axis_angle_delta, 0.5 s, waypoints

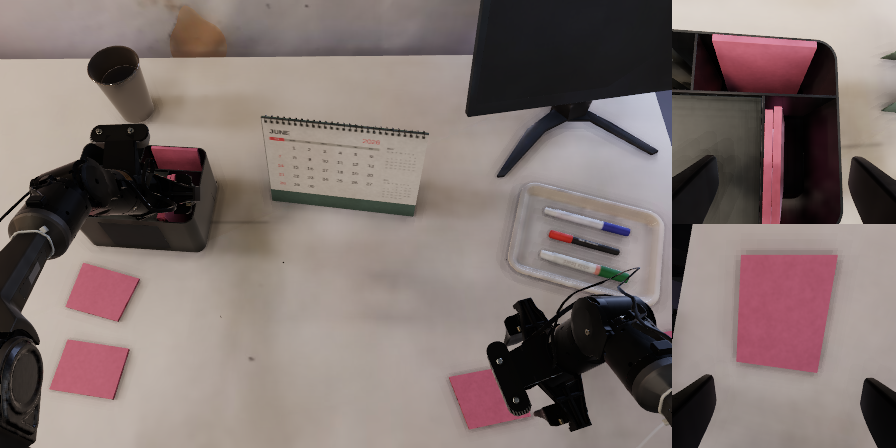R 158 -247 74, -3 10 -99, 96 29 0, 90. L 418 272 120, 47 -14 -87, -8 -99 12, 82. Camera 4 -4 849, 44 2 -90, 0 -100 -2

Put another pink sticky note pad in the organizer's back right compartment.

right position: 0.0 0.0 0.0; gripper: 9.0
left position: -1.0 0.3 2.1; rotation: 0.67 -0.03 -0.74 2.5; gripper: 9.0
